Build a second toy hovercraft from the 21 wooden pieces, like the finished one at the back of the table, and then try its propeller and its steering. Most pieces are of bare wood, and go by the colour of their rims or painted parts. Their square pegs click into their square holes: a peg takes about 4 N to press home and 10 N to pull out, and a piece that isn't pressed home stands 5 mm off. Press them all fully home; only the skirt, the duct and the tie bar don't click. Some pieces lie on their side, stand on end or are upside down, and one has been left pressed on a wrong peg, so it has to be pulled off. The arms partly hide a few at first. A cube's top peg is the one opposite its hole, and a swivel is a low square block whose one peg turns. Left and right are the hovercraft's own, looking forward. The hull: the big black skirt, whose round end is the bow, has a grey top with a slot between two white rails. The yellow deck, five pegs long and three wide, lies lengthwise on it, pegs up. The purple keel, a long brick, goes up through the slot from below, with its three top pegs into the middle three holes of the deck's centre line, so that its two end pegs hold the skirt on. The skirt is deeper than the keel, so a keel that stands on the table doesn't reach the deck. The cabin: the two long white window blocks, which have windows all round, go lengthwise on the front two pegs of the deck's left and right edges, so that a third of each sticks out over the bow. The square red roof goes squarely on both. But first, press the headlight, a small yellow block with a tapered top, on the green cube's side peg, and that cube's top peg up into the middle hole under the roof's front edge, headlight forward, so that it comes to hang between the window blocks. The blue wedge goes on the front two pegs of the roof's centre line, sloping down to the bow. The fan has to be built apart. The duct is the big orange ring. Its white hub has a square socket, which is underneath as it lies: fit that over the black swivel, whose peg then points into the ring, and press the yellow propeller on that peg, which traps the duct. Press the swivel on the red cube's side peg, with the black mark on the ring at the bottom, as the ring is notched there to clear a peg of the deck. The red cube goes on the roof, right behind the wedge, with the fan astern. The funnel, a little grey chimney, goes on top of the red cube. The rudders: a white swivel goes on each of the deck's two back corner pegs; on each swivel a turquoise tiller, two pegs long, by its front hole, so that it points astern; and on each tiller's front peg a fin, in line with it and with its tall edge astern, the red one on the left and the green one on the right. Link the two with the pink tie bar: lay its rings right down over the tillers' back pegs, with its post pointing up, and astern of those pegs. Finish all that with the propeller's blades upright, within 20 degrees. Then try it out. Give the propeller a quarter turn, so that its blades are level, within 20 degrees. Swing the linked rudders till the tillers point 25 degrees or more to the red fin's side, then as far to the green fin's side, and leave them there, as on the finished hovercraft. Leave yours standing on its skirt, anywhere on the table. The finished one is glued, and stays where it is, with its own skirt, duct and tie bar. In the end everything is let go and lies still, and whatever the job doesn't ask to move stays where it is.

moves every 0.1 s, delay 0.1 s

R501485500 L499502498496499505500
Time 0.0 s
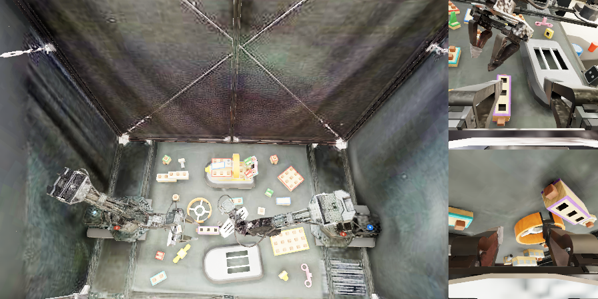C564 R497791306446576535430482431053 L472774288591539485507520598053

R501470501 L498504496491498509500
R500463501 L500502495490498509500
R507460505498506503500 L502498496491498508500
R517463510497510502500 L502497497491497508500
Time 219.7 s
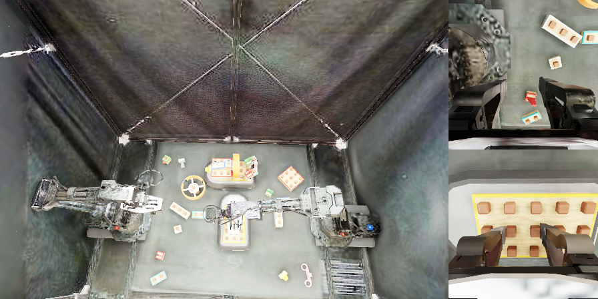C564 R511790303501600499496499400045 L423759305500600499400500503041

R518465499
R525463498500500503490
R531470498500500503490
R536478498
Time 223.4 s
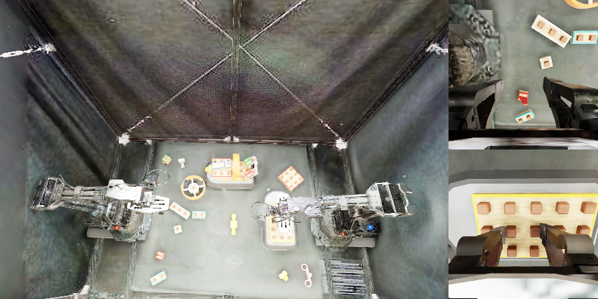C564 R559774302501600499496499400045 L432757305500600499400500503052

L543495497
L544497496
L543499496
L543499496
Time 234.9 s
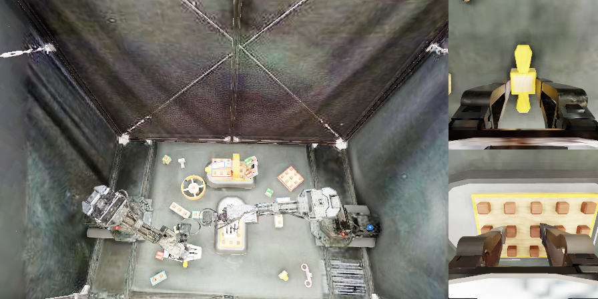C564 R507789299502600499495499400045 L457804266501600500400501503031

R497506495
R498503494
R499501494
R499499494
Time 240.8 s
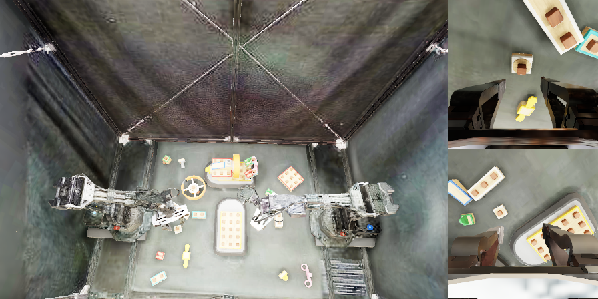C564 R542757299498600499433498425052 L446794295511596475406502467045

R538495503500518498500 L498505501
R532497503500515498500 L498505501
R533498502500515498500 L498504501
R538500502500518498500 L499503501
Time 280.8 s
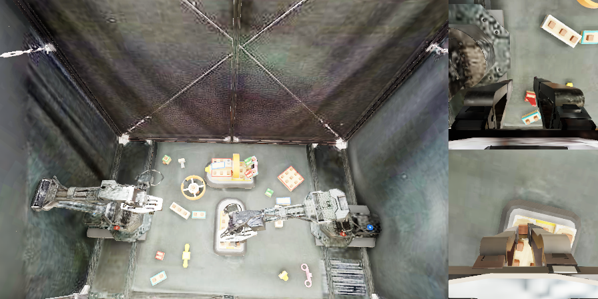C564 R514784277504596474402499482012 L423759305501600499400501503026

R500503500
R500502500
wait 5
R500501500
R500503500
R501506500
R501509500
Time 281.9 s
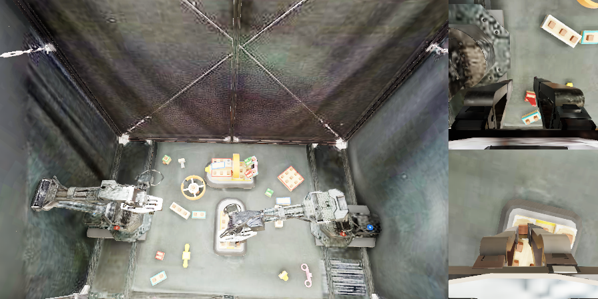C564 R514785277505596474402500481012 L423759305501600499400501503026

R502510501500500498490
R503512501
R504513501501500497490
R505513502501500497490
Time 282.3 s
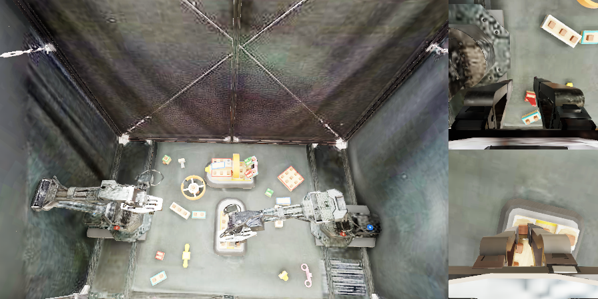C564 R515787277505596473402500481012 L423759305501600499400501503026

R505513501501500497490
R504512502501500497490
R501505501501500499490
R499500500500500501490
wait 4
R500500499500500500515
R500499499500500500515
R500499500500500500513
hold
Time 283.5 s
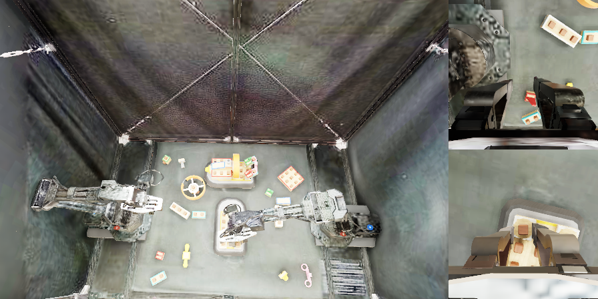C564 R515787277505596473402500481026 L423759305501600499400501503026

hold
hold
hold
R500485502 L506503492498506501527
R501470504 L513506483497512502527
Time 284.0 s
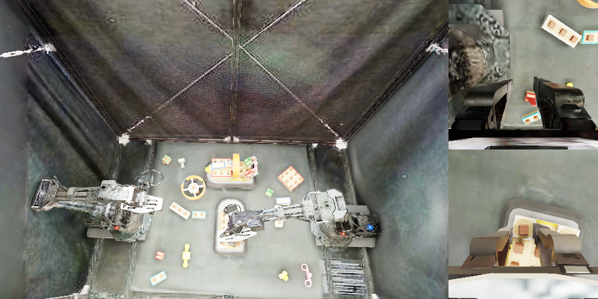C564 R515787277506596474402501481027 L423759304500600499400500504037

R499465505 L514506482497513502516
R507462508502502503500 L515505481496513501500
R516463511503503503500 L514505480496513501500
R523464513503503502500 L515506478496514501500
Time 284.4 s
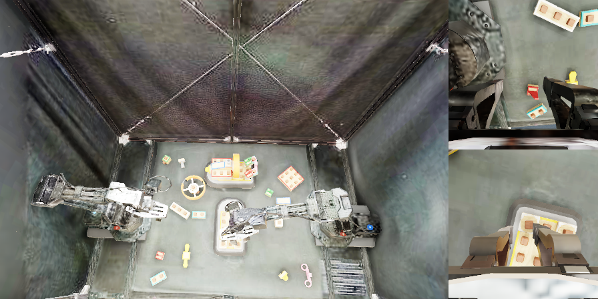C564 R518776279506597475402501481027 L428762298496600495402497519052

R529469513503503501500 L514507476496515501500
R533473513503504501500 L514508475495515501500
R534475513503504501500 L512508474495515501500
R535478513504504501500 L511509473495515501500
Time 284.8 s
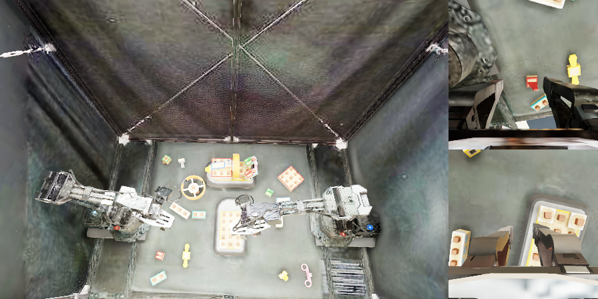C564 R528766284504598478401501484027 L432765291492599490407496536052

R537480513504504500500 L511510472495515501500
R537482512504503500500 L510510471496514501500
R538484511504503500500 L508510470495514501500
R539487512504504500500 L506511469495515501500
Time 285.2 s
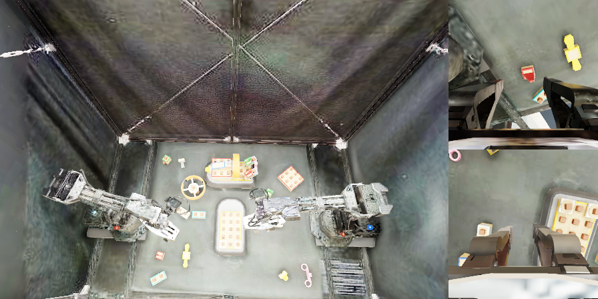C564 R541760288503598483401500487027 L435770282487598487414496551052

R539488512504504500500 L506512469495514501500
R540491512504504500500 L505513468495514502500
R541494511504504500500 L503514467495515501500
R541496511504505499500 L501515467495514501500
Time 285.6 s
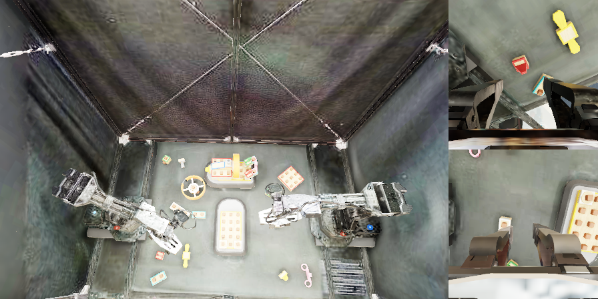C564 R555755292501599487400499490027 L437775272482597485425496565052

R540498511504505499500 L500516466495514501500
R541501510504505499500 L498517466495514502500
R541502510504505499500 L496517466495515502500
R541506509504505498500 L494519465495514502500
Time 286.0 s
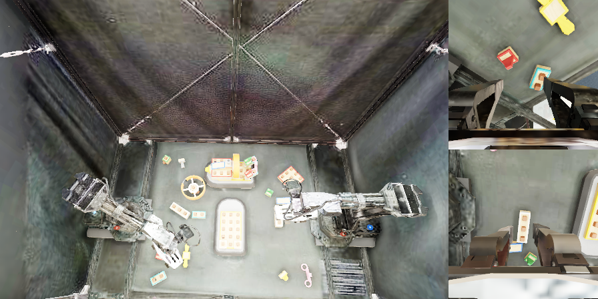C564 R569754295499600492400499495027 L437782261475596484437497577052

R538508509504505498500 L492519466495513501500
R534508508504504499500 L492517470496512501500
R527508507503503498500 L493512476496510500500
R522508505502503498500 L496510483497506499500
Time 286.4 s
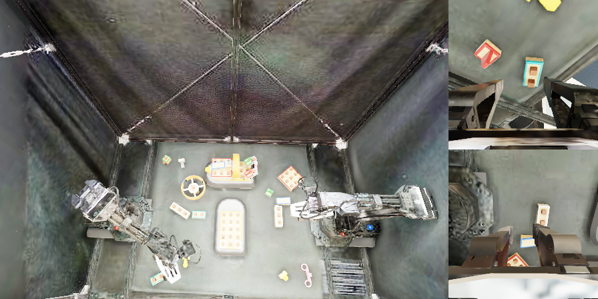C564 R581755298498600496400498498027 L434790252470594484449498586052

R517509504502503498500 L497510488497503499500
R514508504502503498500 L497509491498503499500
R512507504501503498500 L496508494
R510507503501502497500 L496506495
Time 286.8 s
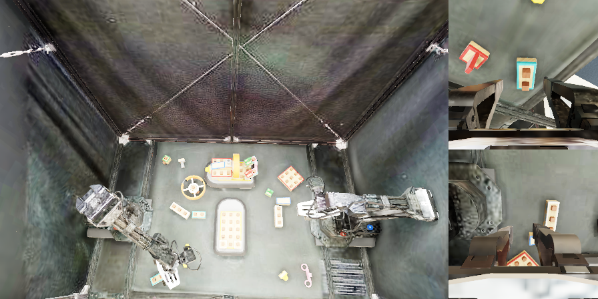C564 R587756299497600498400497500027 L434794249470594484451499587052

R509507503501502497500 L495506496
R508506502501502497500 L495505496499502500500
R508506503501502498500 L494505497
R507506502501502497500 L494505497
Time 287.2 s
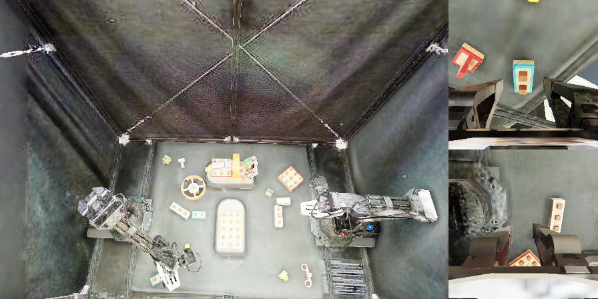C564 R590757300497600499400497502027 L434796247470594484452500588052

R504505502501502497500 L495502498
R502505502500501497500 L495500499
R500504501 L496498500
R500504501 L496498500
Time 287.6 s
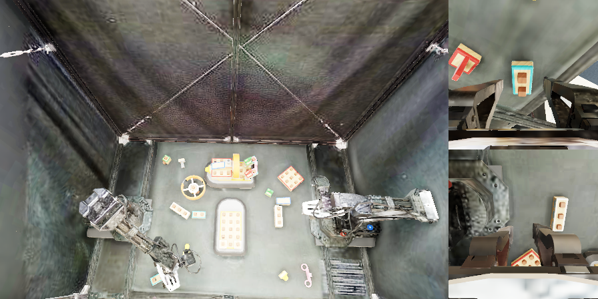C564 R591758300497600499400497503027 L433797247470594484452499588052

R500504501 L498497499
R499503501 L499497500
R499503500 L500497499
R500502500 L500498500
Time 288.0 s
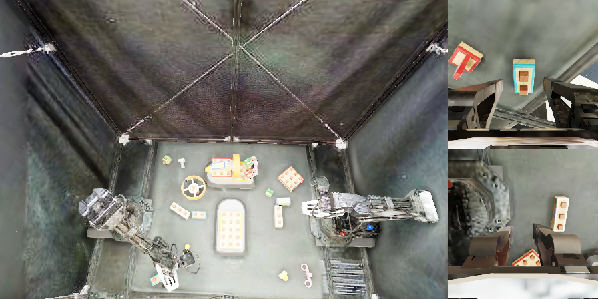C564 R591758300499600499400499503027 L433797247470594484453500588052

hold
hold
hold
hold
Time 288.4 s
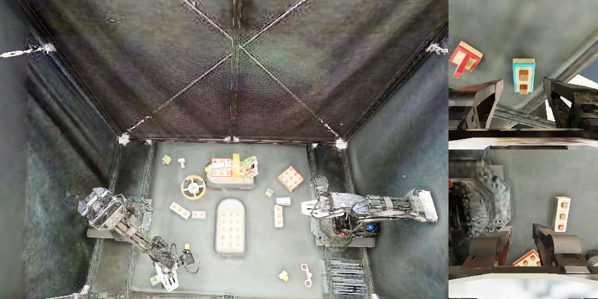C564 R591759300499600499400499503027 L432797247470594484453500588052

L500502500
L500504500499501500500
L500507499
L499508499
L498510500
L498511500
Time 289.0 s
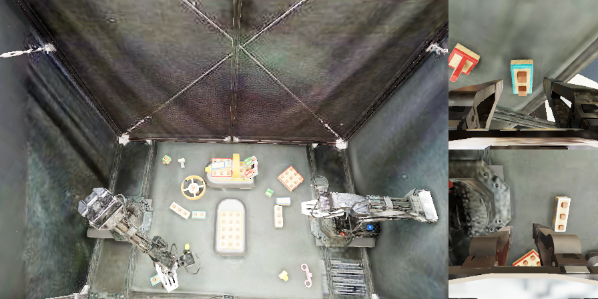C564 R591759301499600499400499503027 L433798246471594482454502589052

L497512501
L497512500
L497513500
L497512500
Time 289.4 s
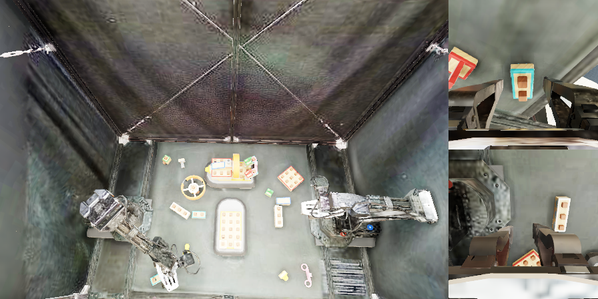C564 R591759301499600499400499503027 L432801246471594482454502589052

L498509501
L498506501
L498505501
L499504501
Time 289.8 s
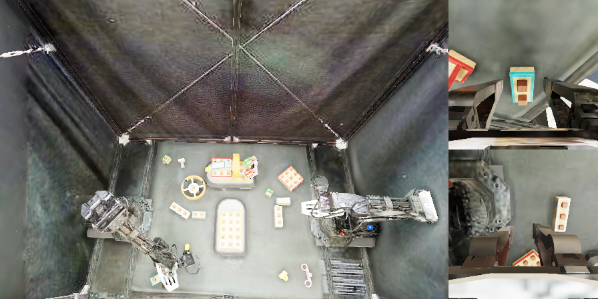C564 R591759301499600499400499503027 L432802246471594482454502589052

L498504501
L498503501
L499503501
L499502501
hold
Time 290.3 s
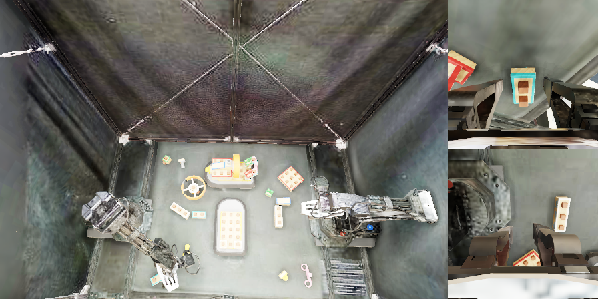C564 R591759301499600499400499503027 L432803246470594483454501589052

L499501500500499500460
L500500500500499500460
L500500500500500500460
L500500500500500500470
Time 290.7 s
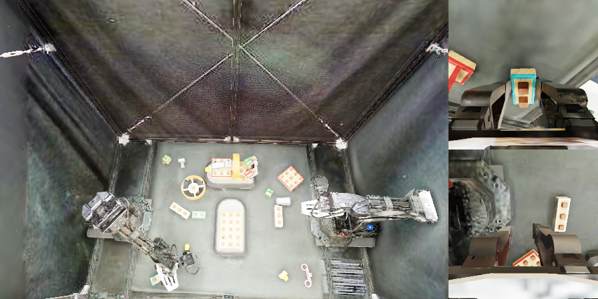C564 R591759301499600499400499503027 L432803246470594483453501588030

L500500500500500500470
L500500500500500500470
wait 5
L503484500500498500490
L507467500500496500490
L523466498500490499490
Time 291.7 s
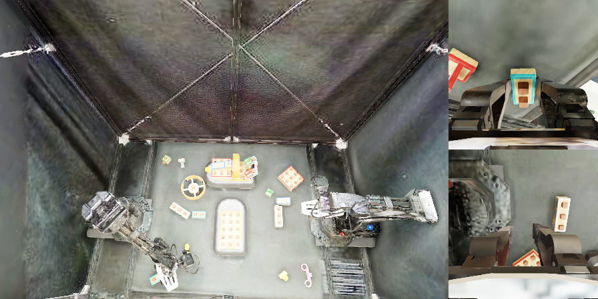C564 R591759301499600499400499503027 L431800247469594484452499588030

L538472497499485498490
L537483499499486497490
L538486501499485498490
L540487502499483498490
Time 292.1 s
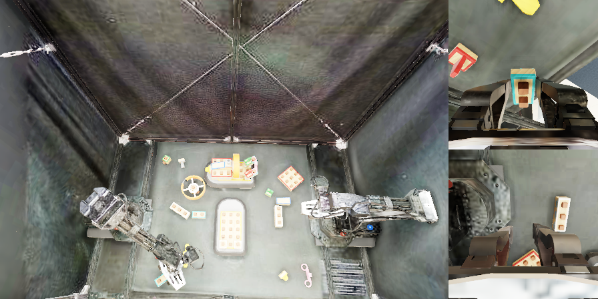C564 R591759301499600499400499503027 L441794246472594479440500580030

L536489502499485498490
L538488505499485498490
L540487506500484499490
L537488507500485499490
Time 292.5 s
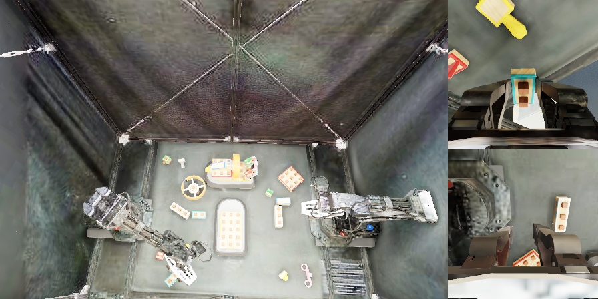C564 R591759301499600499400499503027 L452790248477594475426500567030

L538488509499485498490
L540487511499483498490
L536488511499485498490
L538487513499485498490
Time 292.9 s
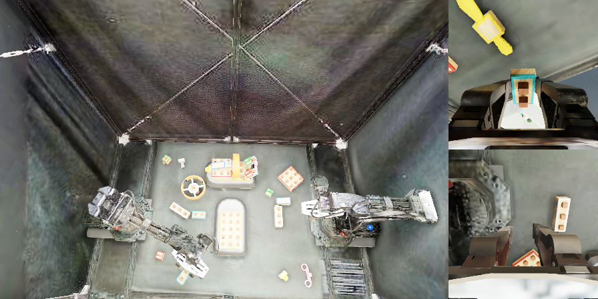C564 R591759301499600499400499503027 L463788252482594471415500553030

L539486515500483499490
L536487514500485498490
L536487518499485498490
L537485519499484498490
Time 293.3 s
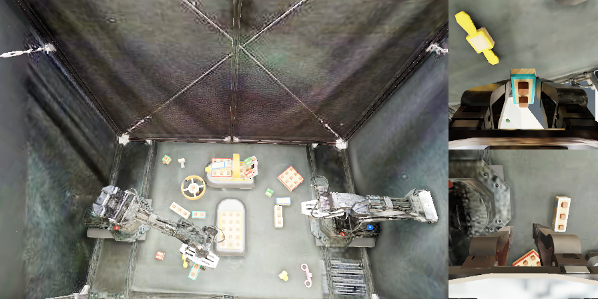C564 R591759301499600499400499503027 L473785256487594469408500538030

L535485519499485498490
L535485522499484498490
L536485523499484498490
L533485522499485498490
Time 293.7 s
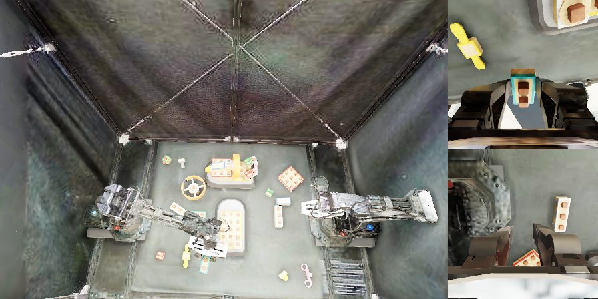C564 R591759301499600499400499503027 L483782263493594466402501521030

L531486524499485499490
L529486523499486499490
L527486522500488498490
L523487519500490498490
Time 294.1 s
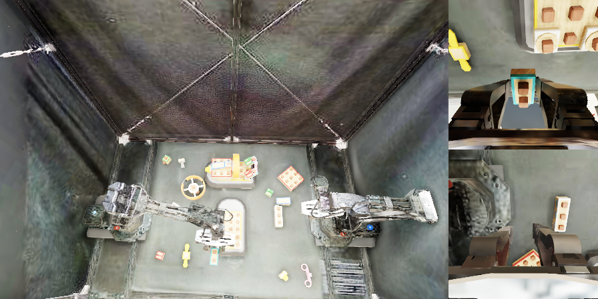C564 R591759301499600499400499503027 L491779270498594465400500505030

L516490512500493498490
L513496510499495498490
L512501509499495498490
L512501509499495498490
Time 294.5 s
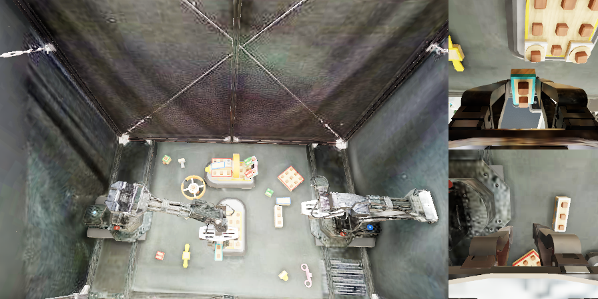C564 R591759301499600499400499503027 L494779273500594465400500500030

L511502509500496498490
L509501508500496498490
L510501508500496498490
L508500508500496498490
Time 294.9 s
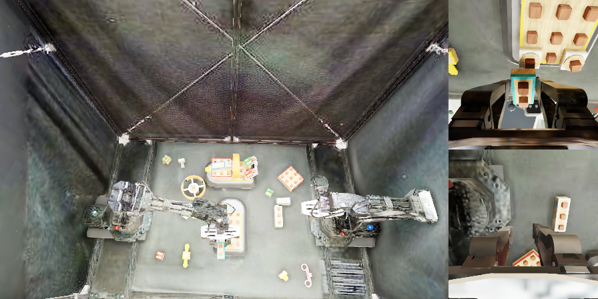C564 R591759301499600499400499503027 L496781274501594465400500497030

L506499508500497499490
L505497506
L505497507
L505496507
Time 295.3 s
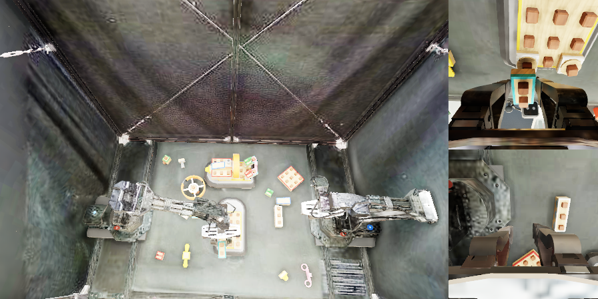C564 R591759301499600499400499503027 L497782275502594465400500496030

L505496507
L505495505
L505495505
L506495506
L505495506
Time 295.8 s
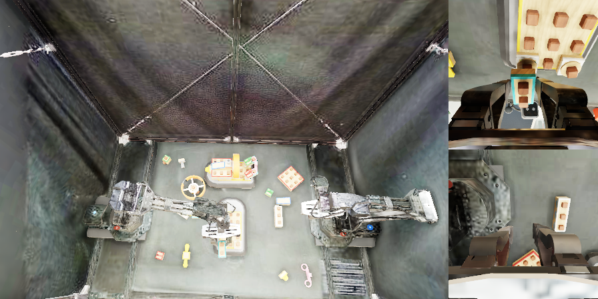C564 R591759301499600499400499503027 L497782276502594465400500495030

L505495504
L503496501
L502497500
L501497500
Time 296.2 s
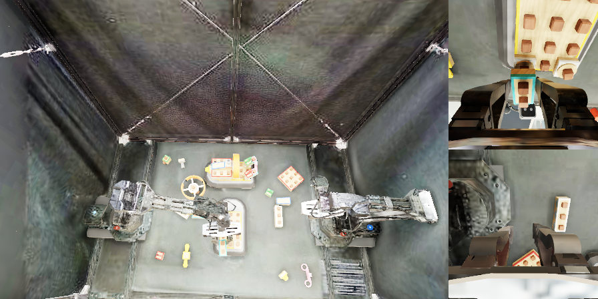C564 R591759301499600499400499503027 L498781277503594465400501495030

L501497500
L501497500
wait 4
L500499501
hold
L500499502
L500499502
hold
hold
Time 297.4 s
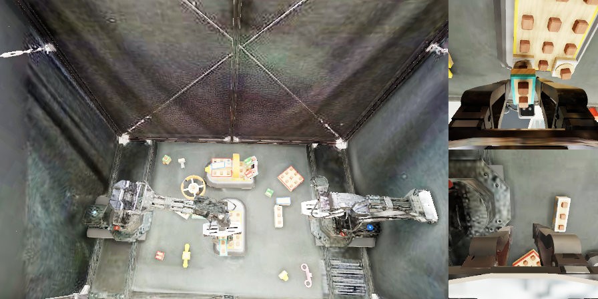C564 R591759301499600499400499503027 L498781277503594465400501494030

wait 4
L500502501
L499504500
L499506500
L499506500500500502490
L497508500
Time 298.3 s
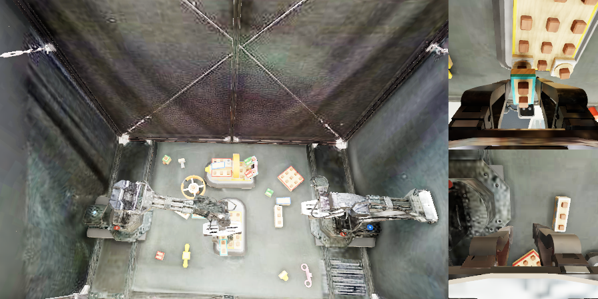C564 R591759301499600499400499503027 L498781277504594465400502495030

L497509500
L498509500
L498509500
L497509500
L497509500
L497509500
L497509500
L498509500
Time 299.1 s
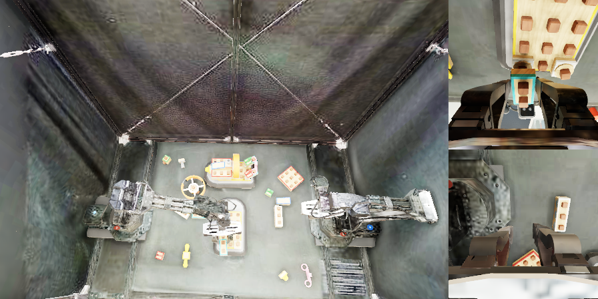C564 R591759301499600499400499503027 L498782277503594465400501495030

L499506500
L499504501
L499502501
hold
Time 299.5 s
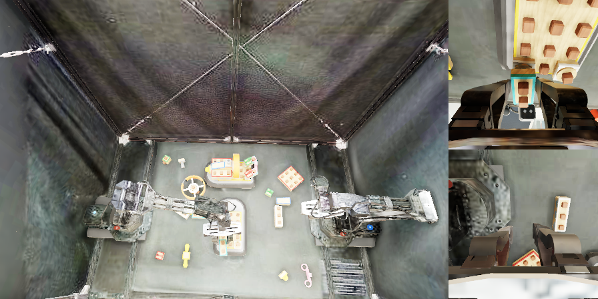C564 R591759301499600499400499503027 L498783277502594465400500494030

L500501500
L499504500
L500506500
L500508500
L498511501501500502490
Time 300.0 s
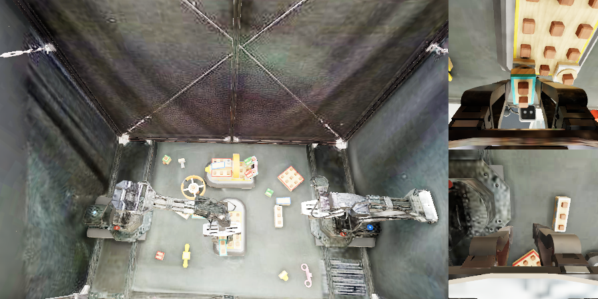C564 R591759301499600499400499503027 L498784277502594465400500495030

L497512502
L495512502501501503490
L495515503502501503490
L495514502502500503490
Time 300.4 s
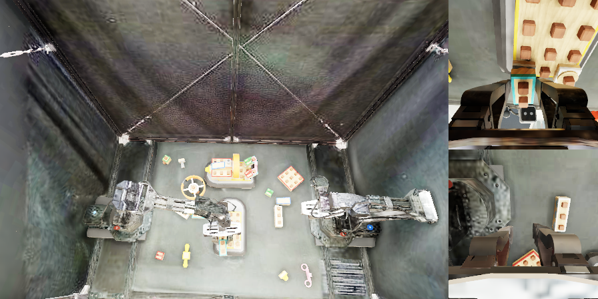C564 R591759301499600499400499503027 L497785277502594465400500495031

L495513503502500503490
L497510501
L499506501501500501490
L500503501500500500490
L500501499
hold
L500502500
L500502500
L500502500
L500502500
L500502500
L500502500
L500502500
L500501500500505500490
L501501501500511500490
L501500500500509500490
L501501500501504500490
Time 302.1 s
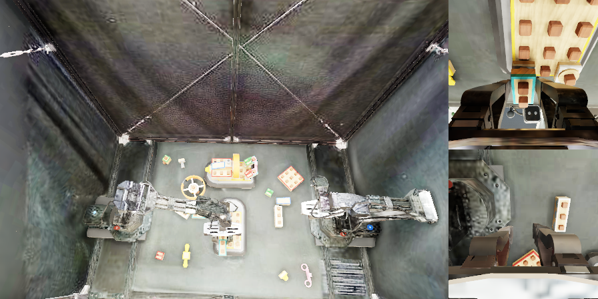C564 R591759301499600499400499503027 L497785277499593464400500503030

hold
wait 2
L501500500501501500516
L500500500501501500516
L501499500501501500514
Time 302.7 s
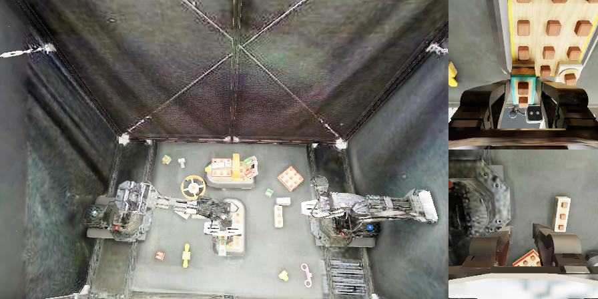C564 R591759301499600499400499503027 L497786278498594465400499504043

L502496498
L502496497
L502495497
L502495497
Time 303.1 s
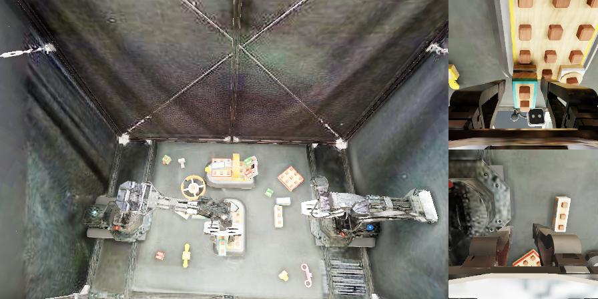C564 R591759301499600499400499503027 L497786278497594466400499504045

L501496498
L501497498
L501497499
L501497499
hold
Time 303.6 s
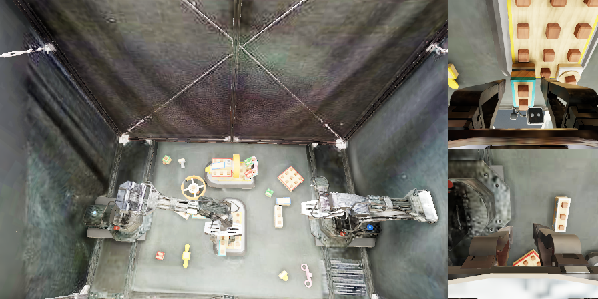C564 R591759301499600499400499503027 L498785278498594465400499504045

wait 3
L499482504500499500508
L499465507500497500508
L497470513502490501505
L493486519504484503500
L491500523505480504500
